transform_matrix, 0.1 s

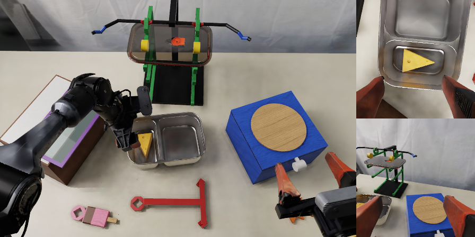R 189 -250 328, 97 20 -17, 20 -98 3, 89. L 371 99 113, 9 -26 -96, -97 -23 -3, 79. Camera -20 -20 849, 50 0 -86, 1 -100 0
right matrix: 0.155 0.205 0.966 0.189 0.066 -0.978 0.196 -0.250 0.986 0.033 -0.165 0.328; gripper: 0.089
left matrix: 0.219 -0.972 0.088 0.371 -0.938 -0.234 -0.257 0.099 0.270 -0.026 -0.963 0.113; gripper: 0.079

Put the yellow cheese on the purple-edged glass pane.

right matrix: 0.155 0.205 0.966 0.188 0.064 -0.978 0.197 -0.250 0.986 0.032 -0.165 0.328; gripper: 0.090
left matrix: 0.162 -0.986 0.045 0.366 -0.951 -0.168 -0.261 0.093 0.265 -0.001 -0.964 0.096; gripper: 0.080
